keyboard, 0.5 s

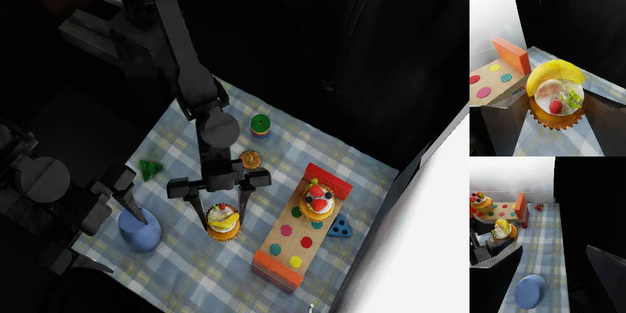R -174 722 166, 66 64 -41, -53 0 -85, 85. L -21 832 232, 12 49 -86, -99 -1 -14, 57. Camera 932, 0 92 40, 100 0 0

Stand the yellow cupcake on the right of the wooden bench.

L> d62 r27 s8 q25 x4
